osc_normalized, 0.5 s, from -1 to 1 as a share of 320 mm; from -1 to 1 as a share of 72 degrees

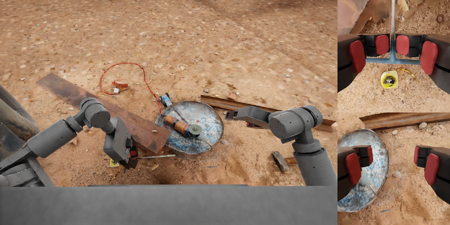R 634 -391 206, 53 0 -85, -29 -94 -18, 106. L 463 187 66, -8 -21 -97, -100 -2 9, 2. Base. Camera 139 0 951, 59 0 -80, 0 -100 0

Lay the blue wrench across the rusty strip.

[0.000, 0.000, 0.000, 0.000, 0.000, 0.000, -1.00, 0.000, -0.008, 0.092, -0.063, 0.053, 0.009, 1.00, 0.000, 0.000, 0.000]
